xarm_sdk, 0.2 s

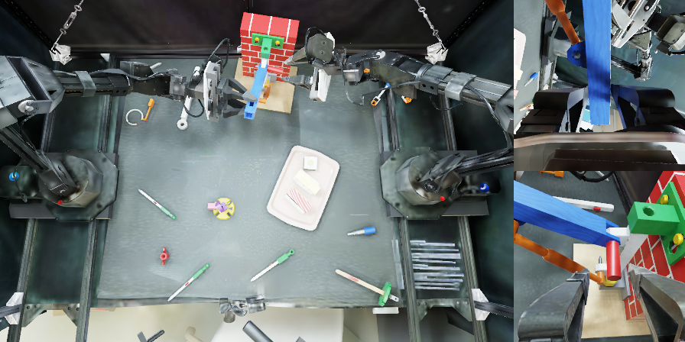R 255 -96 191, 25 84 -48, 97 -17 19, 31. L 152 -9 219, -20 -98 0, 33 -7 94, 22. Camera -165 -10 877, 23 -1 -97, -1 -100 1
right.set_servo_cartesian([255.2, -96.3, 191.5, 158.1, -58.9, 98.8])
right.set_gripper_position(433)
left.set_servo_cartesian([152.2, -8.7, 219.0, 90.0, 19.8, -11.6])
left.set_gripper_position(302)

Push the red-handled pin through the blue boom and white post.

right.set_servo_cartesian([235.3, -118.3, 186.4, 169.0, -61.1, 89.8])
right.set_gripper_position(451)
left.set_servo_cartesian([160.1, -7.6, 214.0, 90.2, 20.4, -10.5])
left.set_gripper_position(0)
